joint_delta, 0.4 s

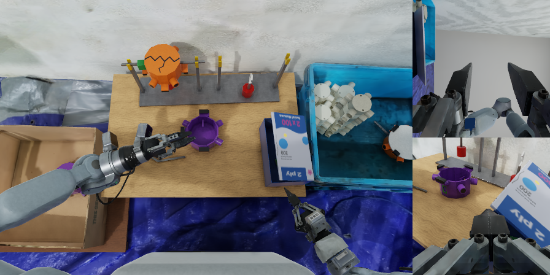R joints -12 -2 -110 126 14 37 48, 232 -217 339, 83 46 -33, 52 -84 13, 0. L joints 19 -21 63 -102 -134 25 51, 364 56 446, 28 -94 17, 6 19 98, 38. Camera 143 1 1184, 28 1 -96, 0 -100 -2

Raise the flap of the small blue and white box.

R455630475440505591675500 L500500500500500500500499
